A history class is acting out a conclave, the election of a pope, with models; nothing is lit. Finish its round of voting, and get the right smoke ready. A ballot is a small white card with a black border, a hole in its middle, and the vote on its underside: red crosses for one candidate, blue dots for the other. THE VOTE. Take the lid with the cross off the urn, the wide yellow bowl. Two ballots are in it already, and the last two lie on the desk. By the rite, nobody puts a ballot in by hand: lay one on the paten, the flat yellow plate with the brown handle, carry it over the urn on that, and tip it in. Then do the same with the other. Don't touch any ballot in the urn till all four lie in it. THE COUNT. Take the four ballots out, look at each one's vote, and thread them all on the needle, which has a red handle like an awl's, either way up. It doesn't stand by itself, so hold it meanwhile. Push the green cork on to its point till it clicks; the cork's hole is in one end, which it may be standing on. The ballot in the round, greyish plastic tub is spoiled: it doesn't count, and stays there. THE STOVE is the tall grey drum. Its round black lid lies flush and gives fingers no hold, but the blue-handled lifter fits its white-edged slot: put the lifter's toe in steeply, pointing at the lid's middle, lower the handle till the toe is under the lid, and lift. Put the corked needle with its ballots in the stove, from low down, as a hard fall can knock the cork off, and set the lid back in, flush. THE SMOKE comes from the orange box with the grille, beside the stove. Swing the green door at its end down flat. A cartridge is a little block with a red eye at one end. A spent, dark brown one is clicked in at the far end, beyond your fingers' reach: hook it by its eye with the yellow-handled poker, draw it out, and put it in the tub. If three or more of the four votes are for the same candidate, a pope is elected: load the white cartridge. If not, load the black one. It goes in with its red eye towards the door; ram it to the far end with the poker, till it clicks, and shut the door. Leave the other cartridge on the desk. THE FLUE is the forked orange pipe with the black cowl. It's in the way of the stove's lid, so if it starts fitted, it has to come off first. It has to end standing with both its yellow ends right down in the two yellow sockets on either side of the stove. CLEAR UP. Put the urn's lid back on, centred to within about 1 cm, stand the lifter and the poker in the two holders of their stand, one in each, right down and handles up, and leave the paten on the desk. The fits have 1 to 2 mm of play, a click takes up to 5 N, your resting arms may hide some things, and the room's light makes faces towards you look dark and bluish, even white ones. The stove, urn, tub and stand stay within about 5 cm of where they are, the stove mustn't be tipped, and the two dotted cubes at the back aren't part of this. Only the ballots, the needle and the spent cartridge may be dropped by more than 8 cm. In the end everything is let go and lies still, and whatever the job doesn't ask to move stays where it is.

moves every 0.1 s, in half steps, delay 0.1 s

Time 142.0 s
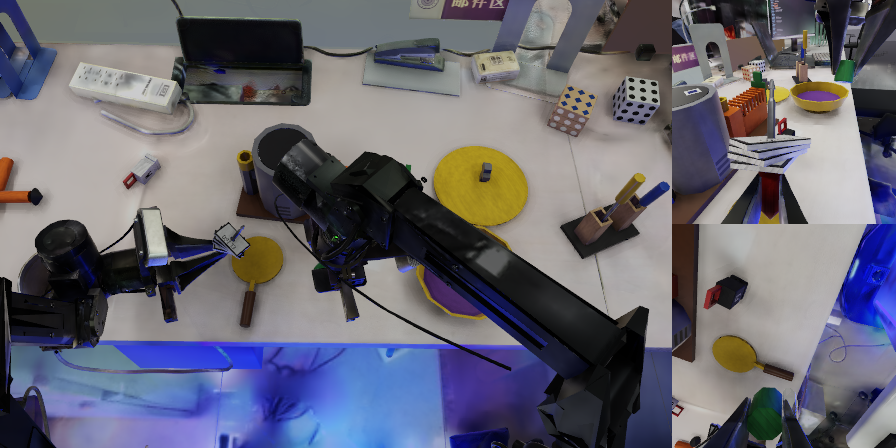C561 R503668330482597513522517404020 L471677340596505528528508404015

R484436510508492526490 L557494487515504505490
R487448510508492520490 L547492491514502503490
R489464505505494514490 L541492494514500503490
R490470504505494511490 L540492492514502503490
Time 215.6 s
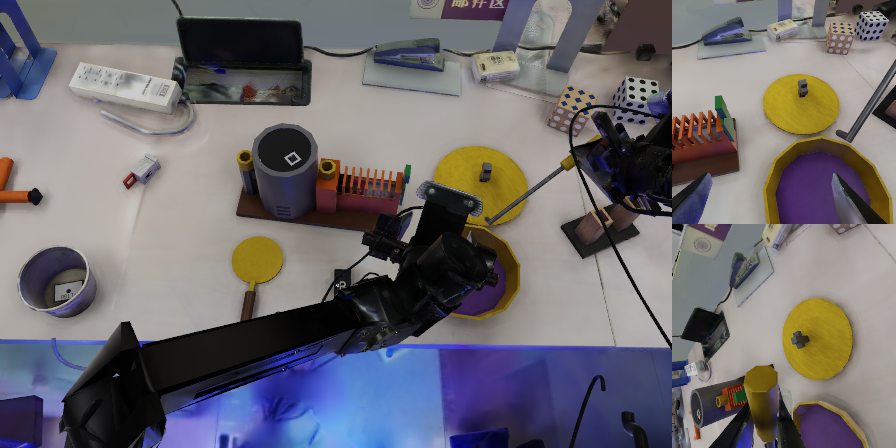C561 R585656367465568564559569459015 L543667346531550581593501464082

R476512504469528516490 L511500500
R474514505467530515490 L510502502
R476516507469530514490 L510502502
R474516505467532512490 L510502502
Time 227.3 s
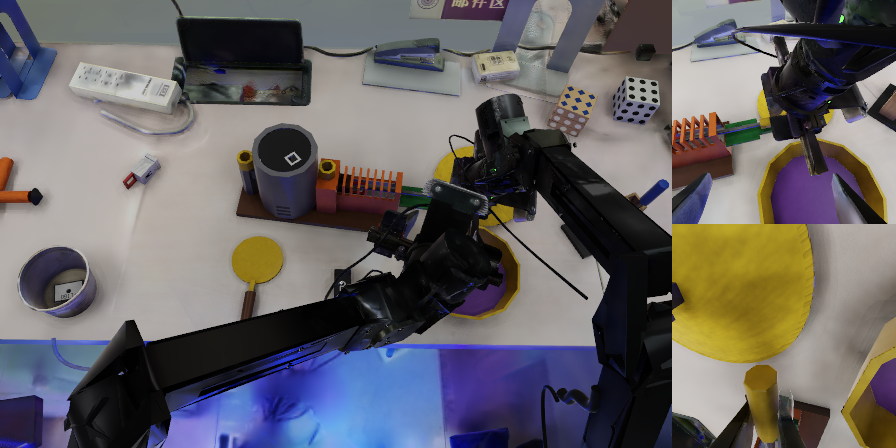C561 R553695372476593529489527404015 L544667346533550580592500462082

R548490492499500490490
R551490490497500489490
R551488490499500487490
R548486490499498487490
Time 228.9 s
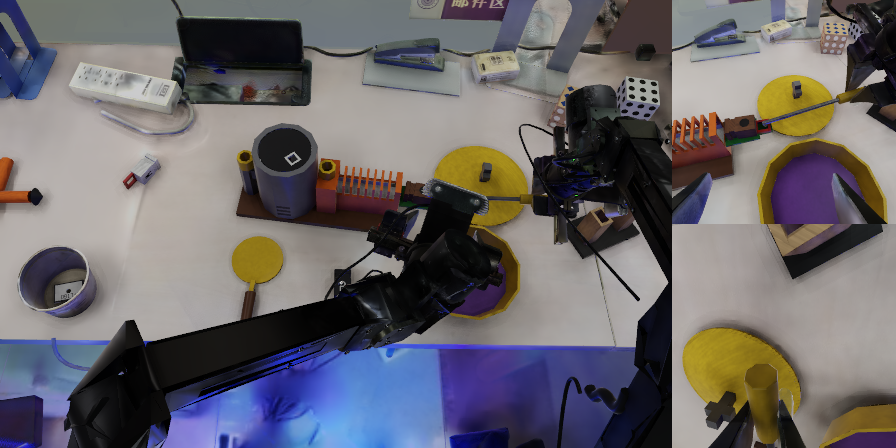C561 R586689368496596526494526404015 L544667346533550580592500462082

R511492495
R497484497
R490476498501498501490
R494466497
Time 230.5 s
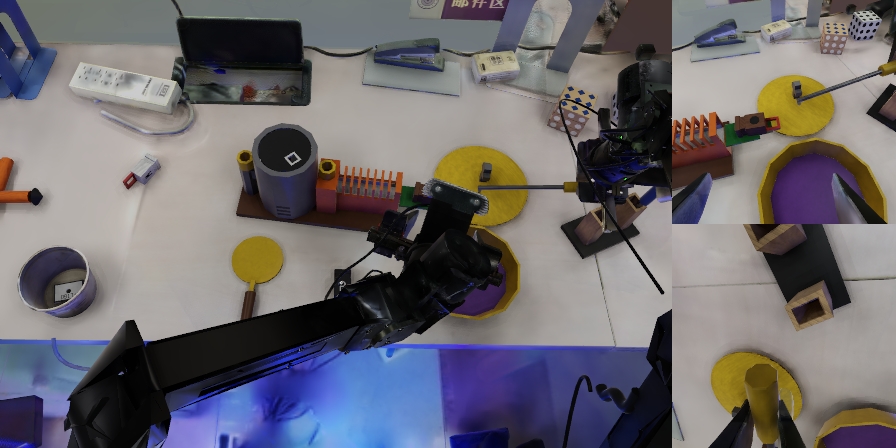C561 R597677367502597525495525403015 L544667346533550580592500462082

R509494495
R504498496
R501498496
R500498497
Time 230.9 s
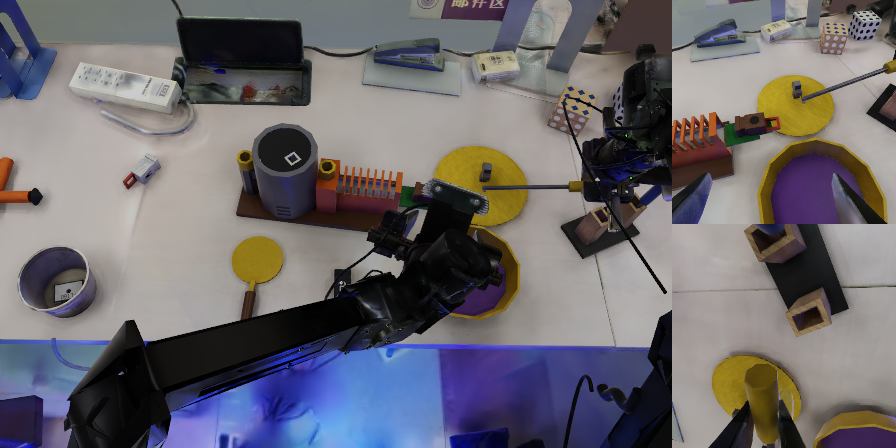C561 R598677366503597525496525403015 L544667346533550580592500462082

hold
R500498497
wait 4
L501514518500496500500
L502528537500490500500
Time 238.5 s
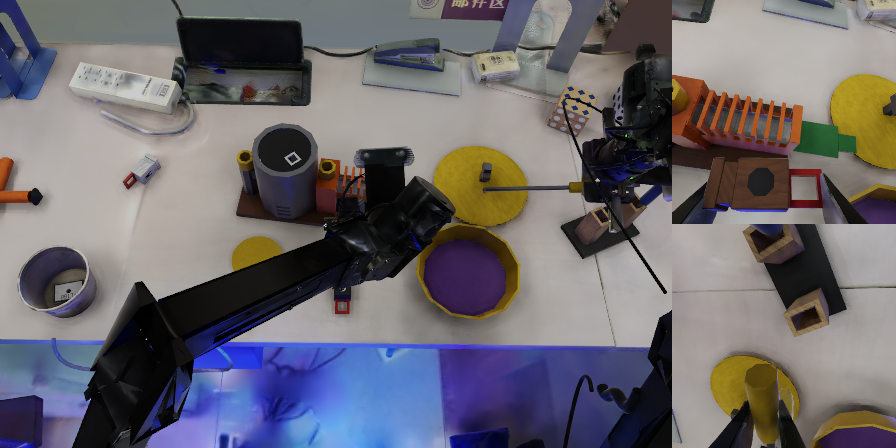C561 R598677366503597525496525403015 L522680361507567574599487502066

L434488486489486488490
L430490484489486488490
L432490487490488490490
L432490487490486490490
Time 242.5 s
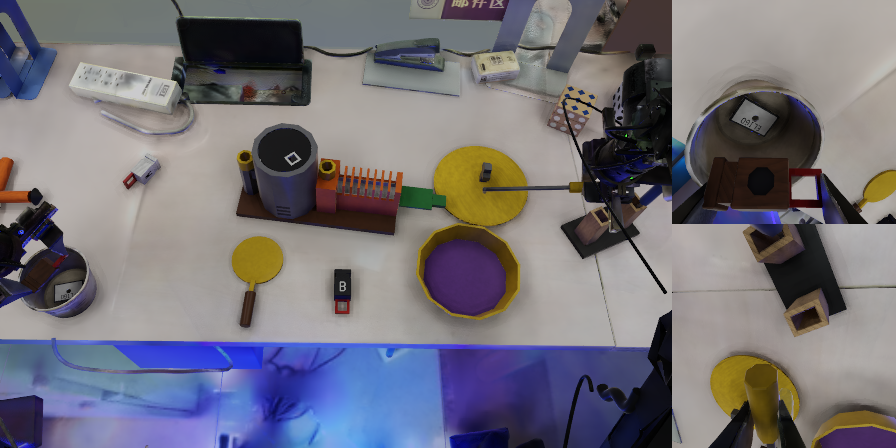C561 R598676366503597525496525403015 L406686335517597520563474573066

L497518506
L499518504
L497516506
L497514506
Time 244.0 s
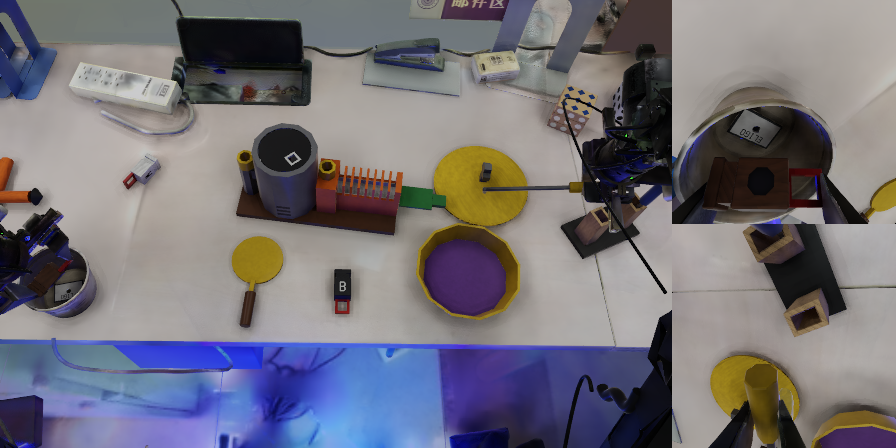C561 R598676366503597525496525403015 L406691336517597520563474573066

L501498501500500500510
L500498500500500500508
hold
hold
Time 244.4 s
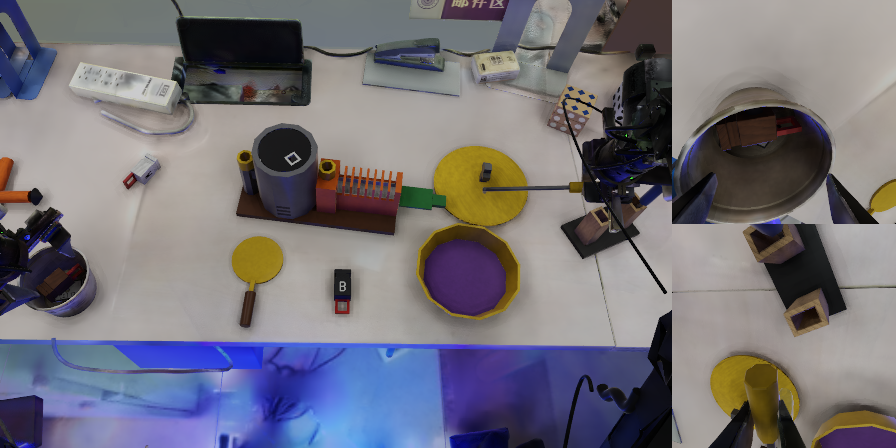C561 R598676366503597525496525403015 L406691336517597520563474573075

hold
L503478500
L506458500
L517460500506506500500
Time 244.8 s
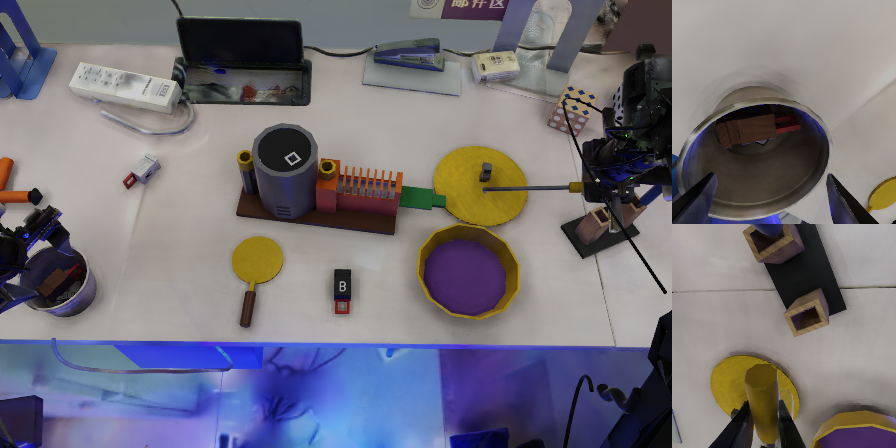C561 R598676366503597525496525403015 L406687337517597520563474573075

L528472498510514499500
L545484498514524497500
L557490498520532498500
L561492503523536498500
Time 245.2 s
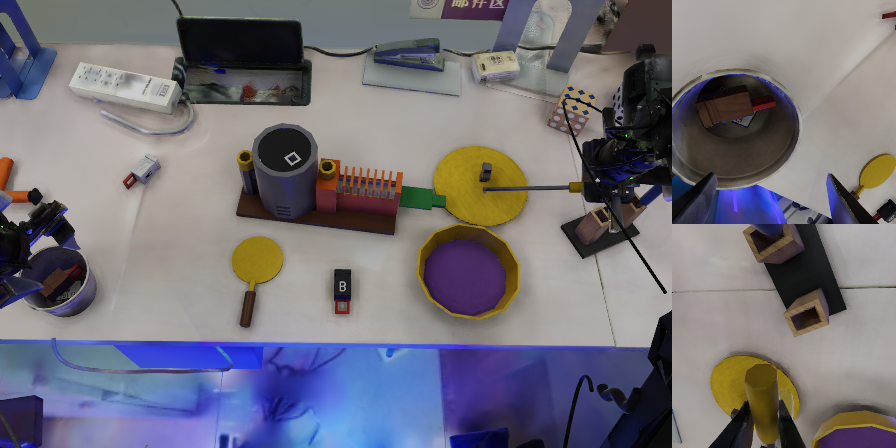C561 R598676366503597525496525403015 L413683336521595525571468562075

L562492507526538498500
L561494505526538498500
L561494505527540496500
L562494507528540498500
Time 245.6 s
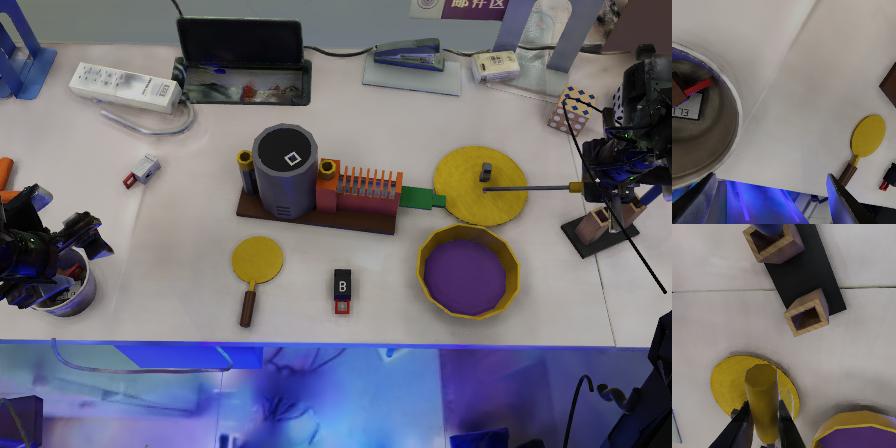C561 R598676366503597525496525403015 L425682336530590533583459538075

L564494505528538498500
L564496505528538498500
L564496505527538496500
L561498505527538496500
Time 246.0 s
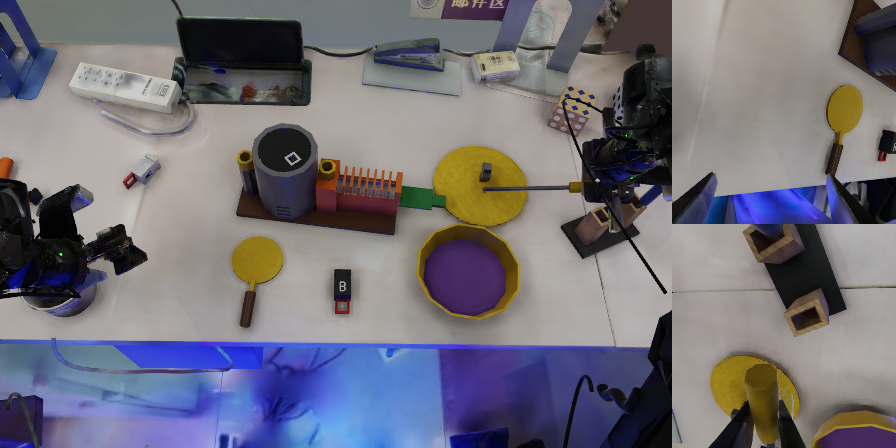C561 R598676366503597525496525403015 L437682336540584538588453511075

L562498507527538496500
L564498505528538498500
L564498505530538496500
L564500505528540495500
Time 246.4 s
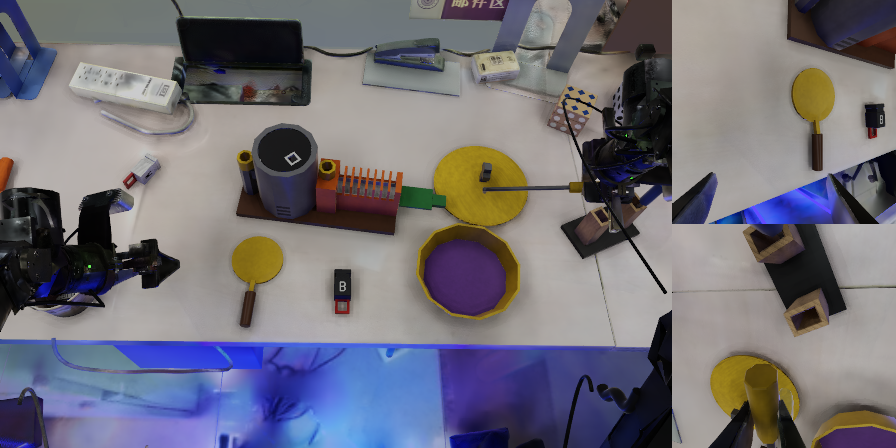C561 R598676366503597525496525403015 L448683336551577539586452483075

L564500505528540495500
L565502504528538495500
L564506503527538496500
L564506503527538496500
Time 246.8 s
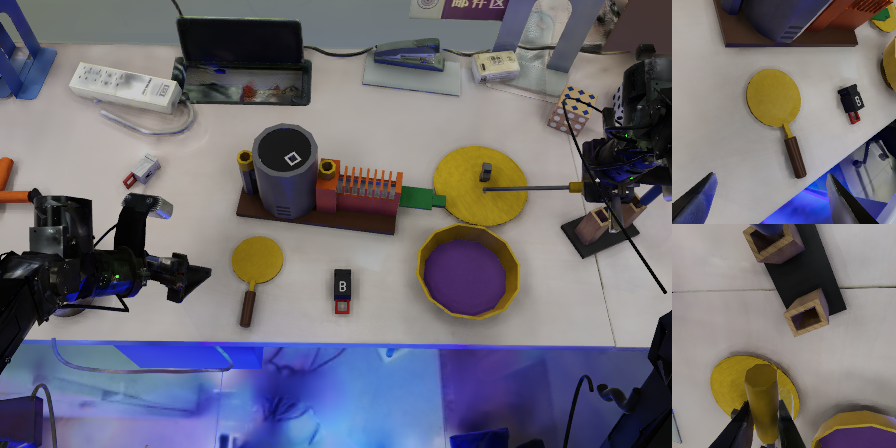C561 R598676366503597525496525403015 L460684336562570537578454456075

L564506503528538495500
L564508503528540495500
L564510503528540495500
L565510501528540495500
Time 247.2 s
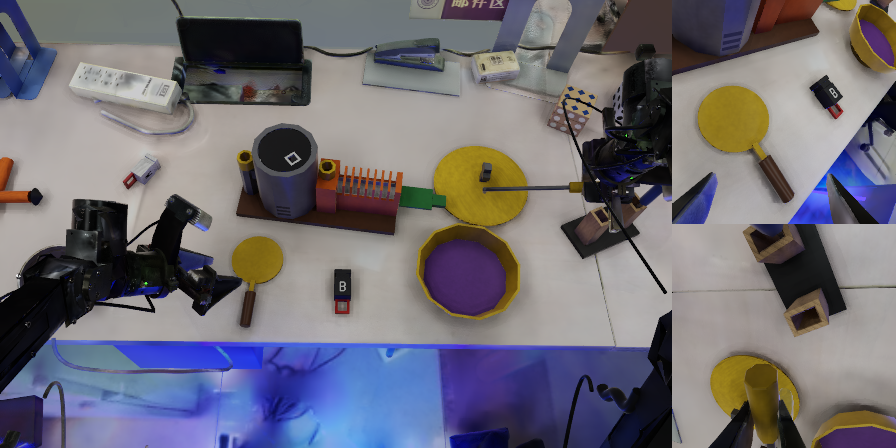C561 R598676366503597525496525403015 L471686336571563531563461433075

L565510501528538495500
L565510501528538495500
L564512500528538495500
L565510501530540494500
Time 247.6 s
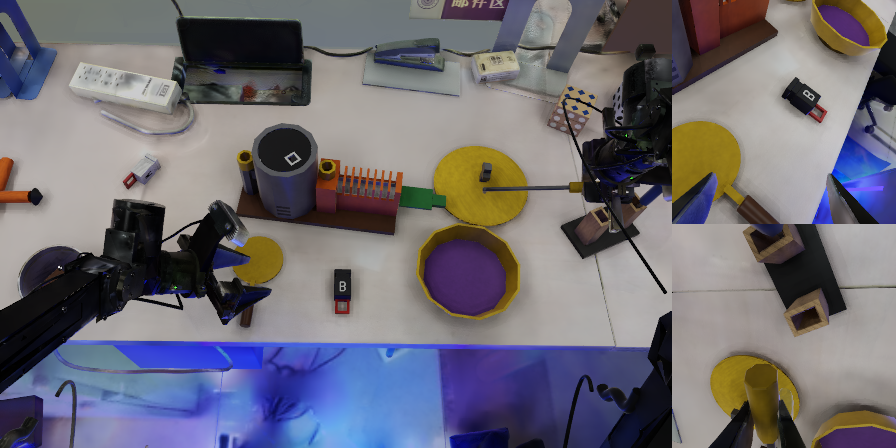C561 R598676366503597525496525403015 L483690335578558522545471415075

L564510503530540494500
L564510503530540494500
L559512501527536493500
L541506499520526495500
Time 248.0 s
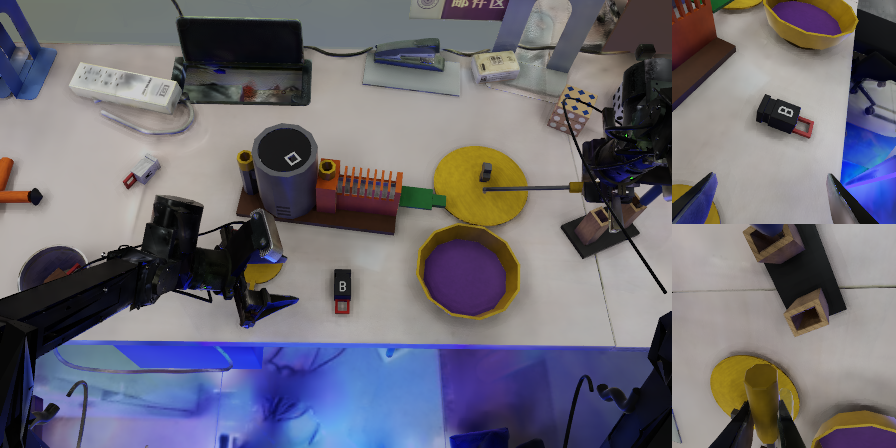C561 R598676366503597525496525403015 L494693336584554511523485404075

L534504498517522495500
L531502501514520495500
L533506499514518495500
L528504498511516495500
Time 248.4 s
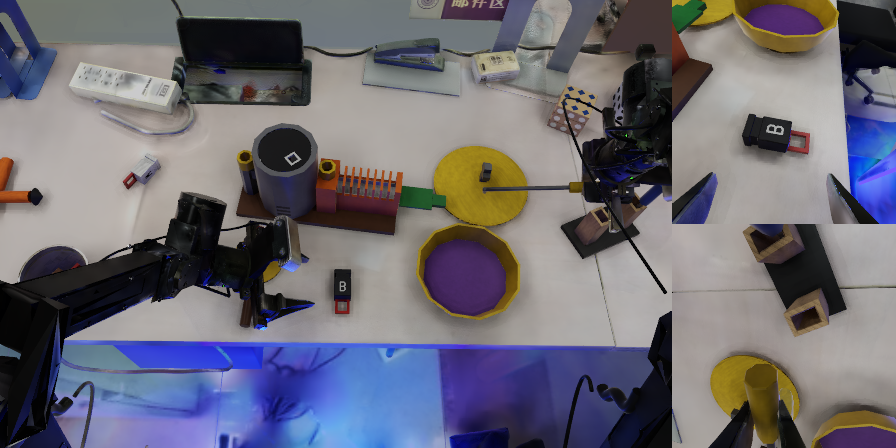C561 R598676366503597525496525403015 L499695335585552506511492401075

L521500499510512496500
L517498500507512496500
L518500499507512496500
L518504496507512496500
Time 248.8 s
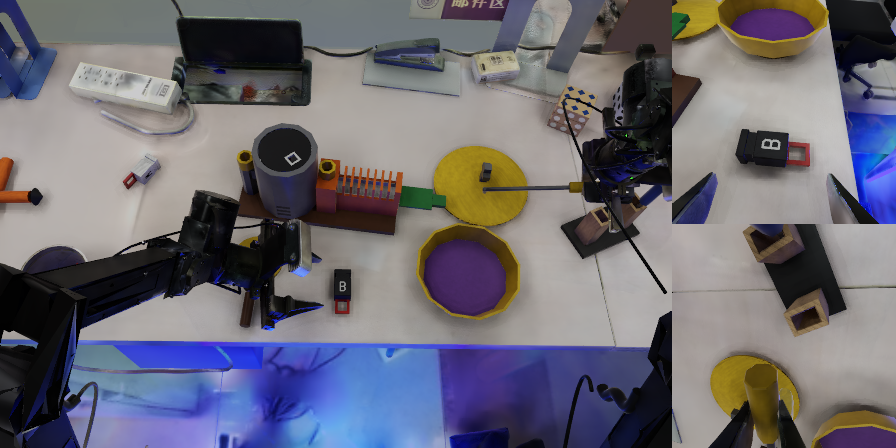C561 R598676366503597525496525403015 L502696336586551503505497400075

L517504495506512497500
L514500497504508496500
L509498497503506497500
L504498496
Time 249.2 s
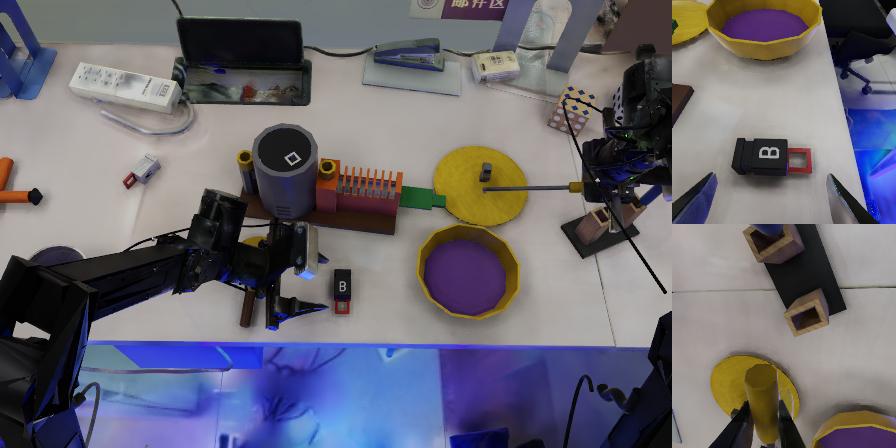C561 R598676366503597525496525403015 L504697336586551500501500400075

L504496496
L504496496
L503498497
L503498497
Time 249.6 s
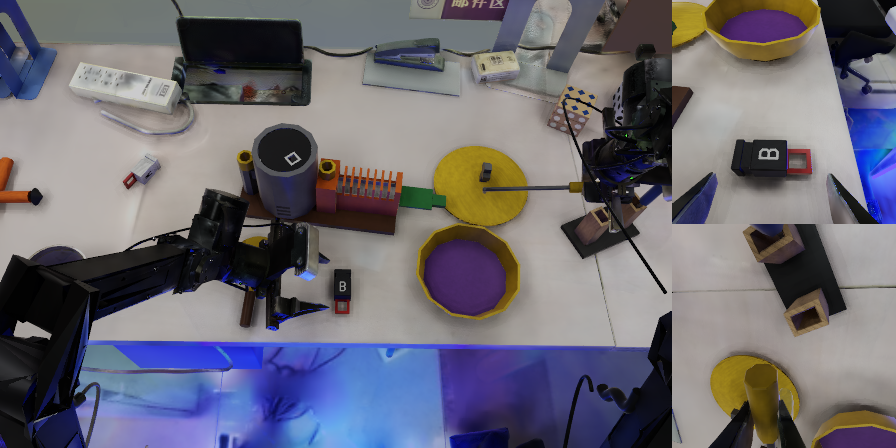C561 R598676366503597525496525403015 L505697335586550500500500400075

hold
hold
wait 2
L510514502501500499507
L520526503500500500507
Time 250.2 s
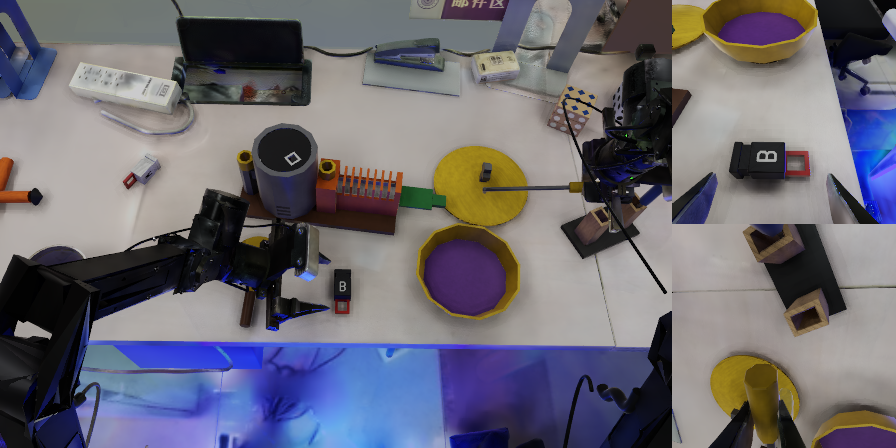C561 R598676366503597525496525403015 L505697336587550500499501400077

L516522502500498500505
L513520502
L511520506
L511524506
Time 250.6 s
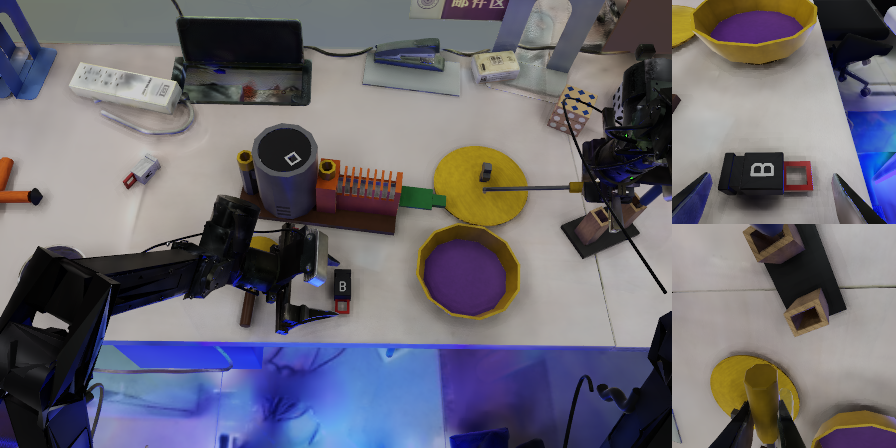C561 R598676366503597525496525403015 L509701335587549499498501400082

L507518504
L506516506
L506516506
L506518506
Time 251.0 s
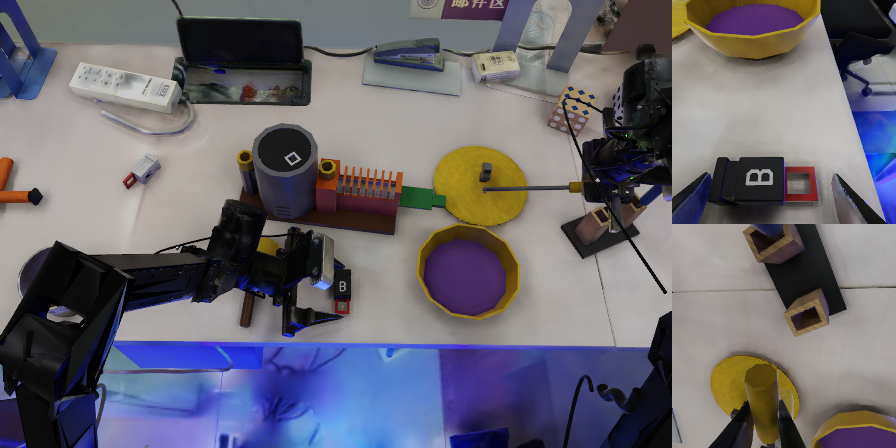C561 R598676366503597525496525403015 L511704335587549499498501400082

L508516506
L506512506
L501506507
L498502507
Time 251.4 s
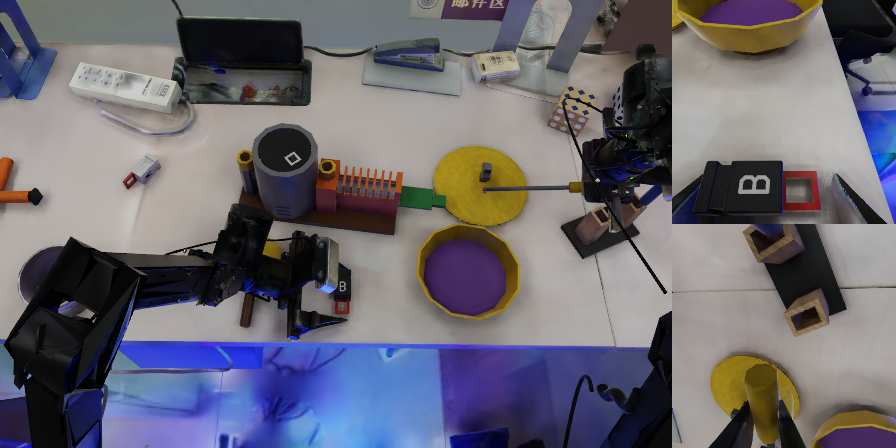C561 R598676366503597525496525403015 L512706335587549499498501400082

L497502506
L497502506
L499502504
L499502504
hold
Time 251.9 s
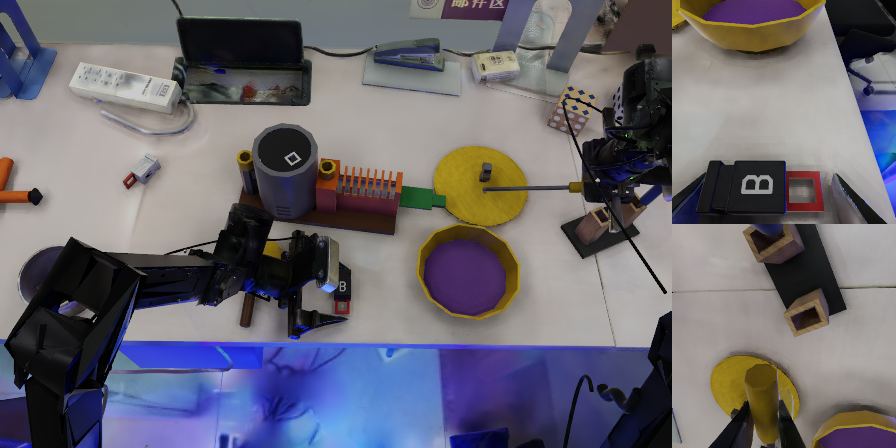C561 R598676366503597525496525403015 L512706335587550500499501400082

hold
L500500500501500501460
L500500500501500501460
L500500500500500500460
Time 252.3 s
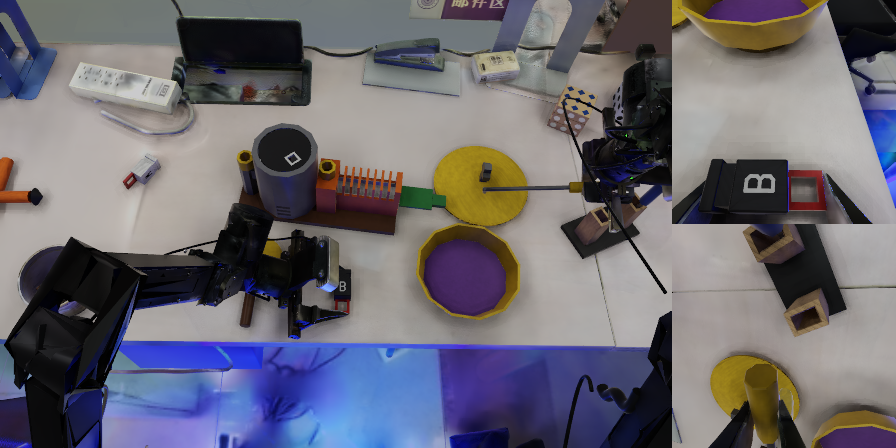C561 R598676366503597525496525403015 L512706336587550500500501400066

L500500500500500500460
L500500500500502500460
L500500500500500500460
hold
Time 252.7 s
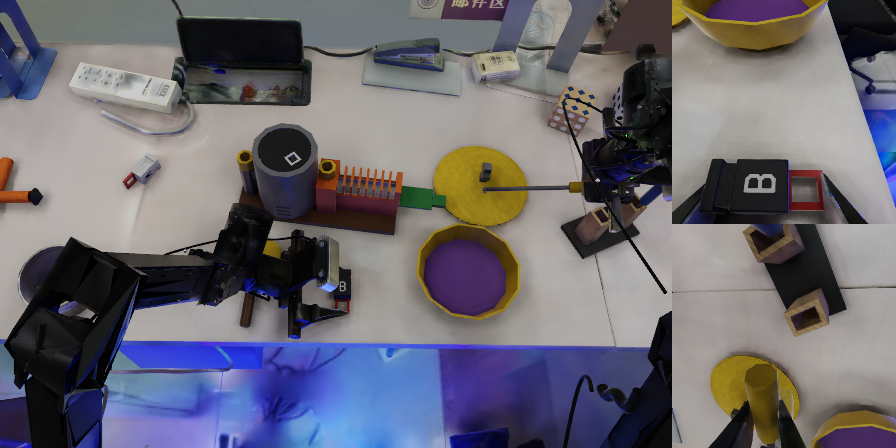C561 R598676366503597525496525403015 L512706336587550500500501400066

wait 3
L500476500
L500454497
L507450504500494500490
L512458513497486500490
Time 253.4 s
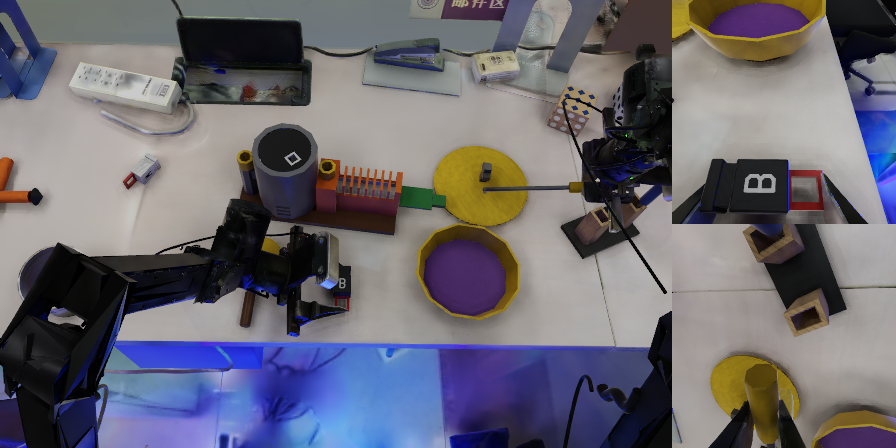C561 R598676366503597525496525403015 L512700336587550501500502400066

L524470522496474501490
L532468533499464499490
L537466542500458497490
L539464546500454497490
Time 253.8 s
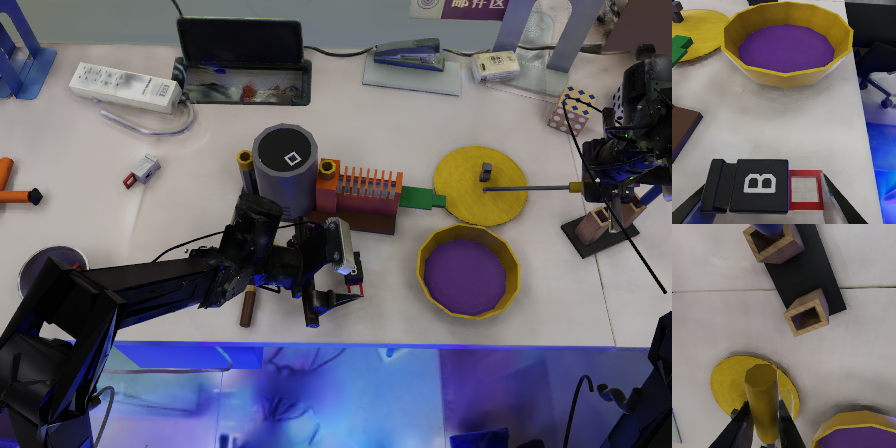C561 R598676366503597525496525403015 L517696340585551516519501402066

L537460547500454497490
L539454549500454497490
L537454550500452497490
L536456549500452497490
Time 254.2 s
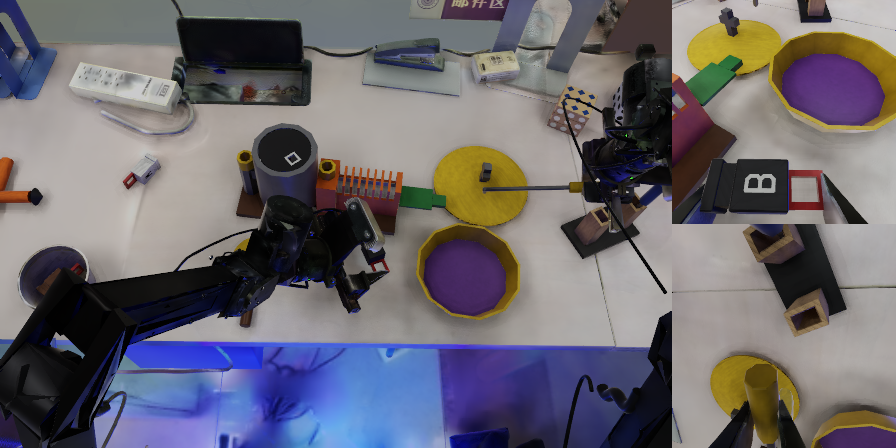C561 R598676366503597525496525403015 L525689348577551539544501410066

L533460546500452497490
L532468544497452497490
L530476543496452499490
L530478543497452500490
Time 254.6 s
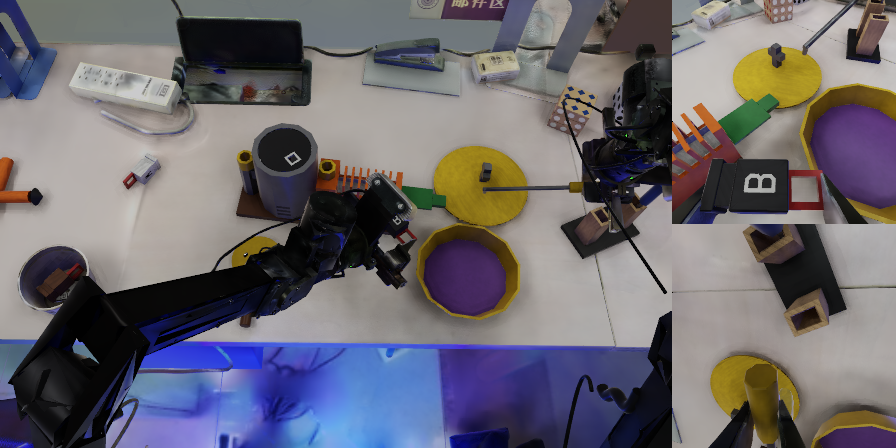C561 R598676366503597525496525403015 L532682355564550558567501426066

L530480543497452500490
L527484543499452499490
L526490542499452499490
L526494542497452500490
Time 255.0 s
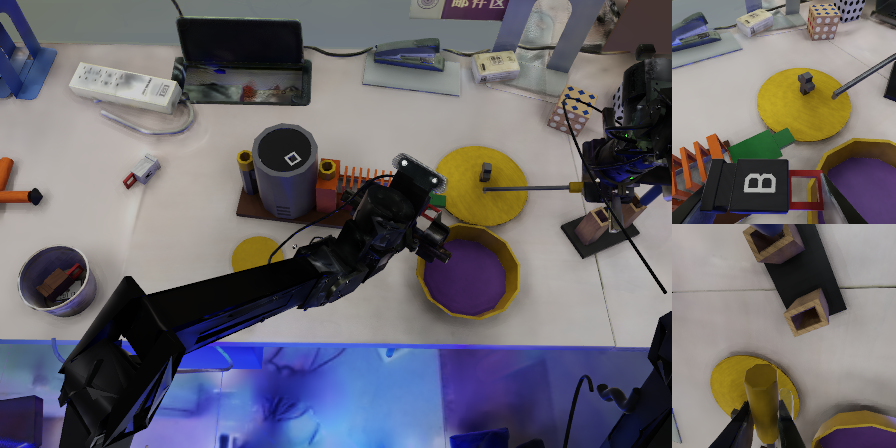C561 R598676366503597525496525403015 L540679363546549574585500447066

L526500542497452500490
L525506540497452500490
L521514536499454501490
L516516531499456501490
